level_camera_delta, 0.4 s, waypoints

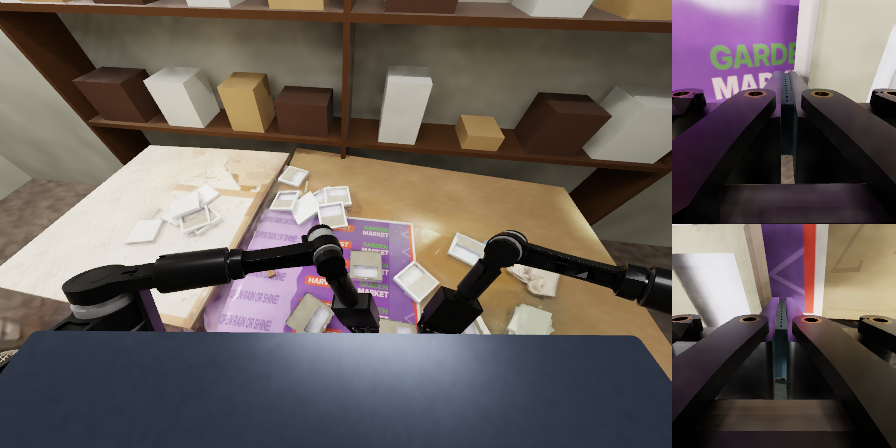R 236 712 123, -28 90 -33, 95 20 -25, 0. L 99 714 146, 32 93 -18, 93 -34 -12, 0. Base. Camera 773, 0 79 61, 100 0 0

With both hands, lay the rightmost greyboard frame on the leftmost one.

R492496503500500502500 L496496502500500499500 B500500499
